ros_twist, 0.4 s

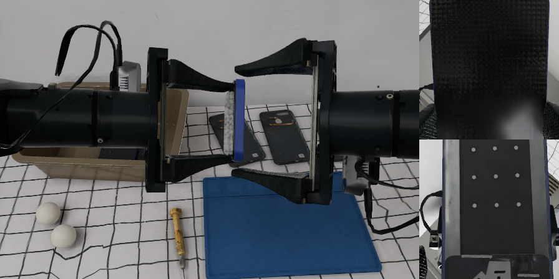R 271 -16 310, 33 91 -27, -72 5 -69, 94. L 292 10 291, 15 -96 -22, 71 -4 70, 69. Camera 17 20 554, 69 1 -72, -1 -100 -2

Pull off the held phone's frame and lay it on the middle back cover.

right_twist: {linear: {x: 0.000, y: 0.000, z: 0.000}, angular: {x: 0.00, y: 0.00, z: 0.00}}
right_gripper: {position: 0.038}
left_twist: {linear: {x: 0.000, y: 0.000, z: 0.000}, angular: {x: 0.01, y: 0.00, z: 0.00}}
left_gripper: {position: 0.029}
